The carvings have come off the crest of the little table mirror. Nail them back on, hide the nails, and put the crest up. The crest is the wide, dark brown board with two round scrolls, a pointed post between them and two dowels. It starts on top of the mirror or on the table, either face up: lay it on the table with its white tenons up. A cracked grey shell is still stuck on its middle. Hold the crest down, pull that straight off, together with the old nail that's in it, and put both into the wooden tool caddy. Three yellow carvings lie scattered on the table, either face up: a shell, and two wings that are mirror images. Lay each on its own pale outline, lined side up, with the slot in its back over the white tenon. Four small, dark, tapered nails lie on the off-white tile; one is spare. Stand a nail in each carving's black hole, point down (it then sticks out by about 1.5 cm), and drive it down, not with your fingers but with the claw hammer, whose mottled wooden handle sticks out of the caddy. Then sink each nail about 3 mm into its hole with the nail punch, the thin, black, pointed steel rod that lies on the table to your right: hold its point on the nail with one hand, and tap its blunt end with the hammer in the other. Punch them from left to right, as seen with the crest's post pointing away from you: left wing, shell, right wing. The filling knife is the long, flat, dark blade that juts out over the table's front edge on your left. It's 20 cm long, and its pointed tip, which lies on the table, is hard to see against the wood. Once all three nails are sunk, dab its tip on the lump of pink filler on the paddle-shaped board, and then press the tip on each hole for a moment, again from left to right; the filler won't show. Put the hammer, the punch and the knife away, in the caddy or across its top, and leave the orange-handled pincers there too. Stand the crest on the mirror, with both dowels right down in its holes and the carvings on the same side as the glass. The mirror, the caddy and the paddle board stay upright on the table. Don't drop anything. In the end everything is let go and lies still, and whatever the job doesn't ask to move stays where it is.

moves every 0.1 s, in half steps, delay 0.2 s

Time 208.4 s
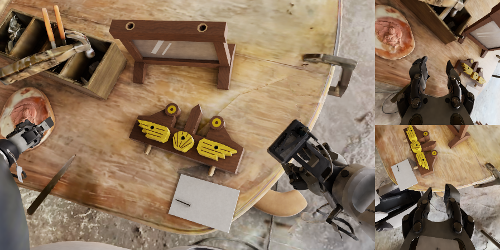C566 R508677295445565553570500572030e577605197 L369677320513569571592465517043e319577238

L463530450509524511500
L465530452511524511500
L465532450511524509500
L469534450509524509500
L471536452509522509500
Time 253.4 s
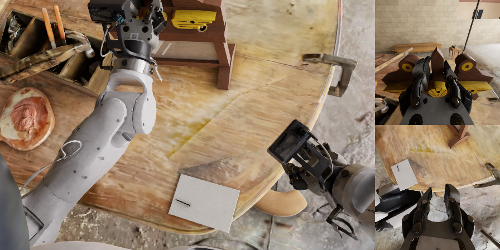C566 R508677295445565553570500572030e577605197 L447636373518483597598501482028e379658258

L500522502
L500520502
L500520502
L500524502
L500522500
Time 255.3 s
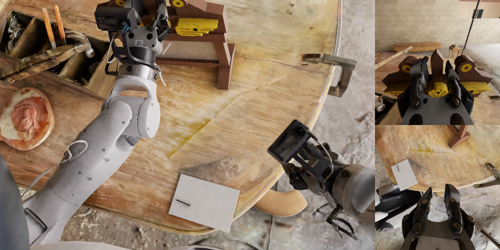C566 R508677295445565553570500572030e577605197 L448641373518483597598500482039e380658256

hold
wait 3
L497504480
L492506460
L494508468
L494508470
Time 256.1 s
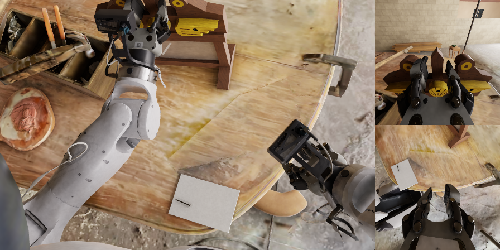C566 R508677295445565553570500572031e577605197 L447642372518483597598500482041e380659255

L494506468
L496508466
L497504480
L497502484
L495502484e503504478
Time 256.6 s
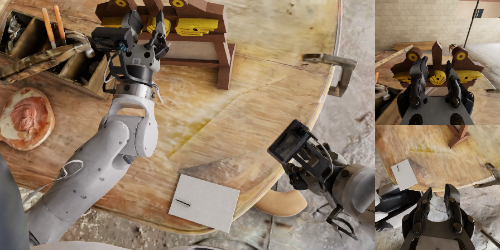C566 R508677295445565553570500572031e577605197 L446644364518483597598500482041e376660249

L497504482e503506476
L495504484
L495502484
L495502484
L495504486
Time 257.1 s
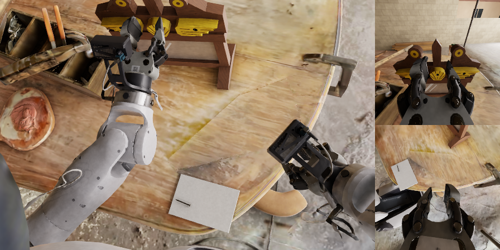C566 R508677295445565553570500572031e577605197 L445644360518483597598500482041e376660245

L498502492
hold
hold
hold
hold
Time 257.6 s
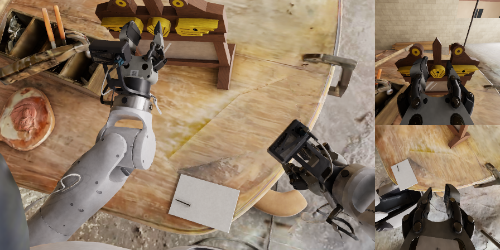C566 R508677295445565553570500572031e577605197 L445645359518484597598500482041e375660244

hold
hold
hold
hold
hold
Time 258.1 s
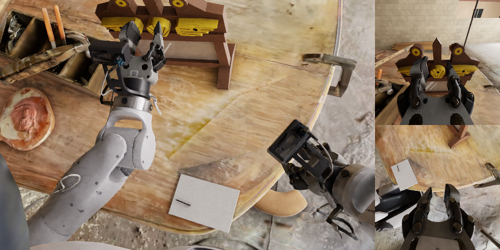C566 R508677295445565553570500572031e577605197 L445645359518483597598500482041e375660244

hold
hold
hold
hold
hold
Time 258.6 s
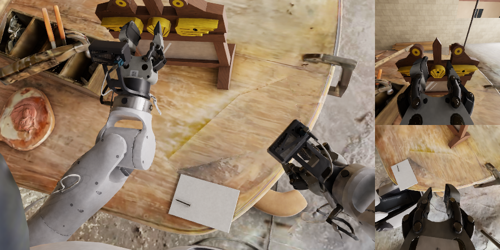C566 R508677295445565553570500572031e577605197 L445645359518483597598500482041e375660243

done
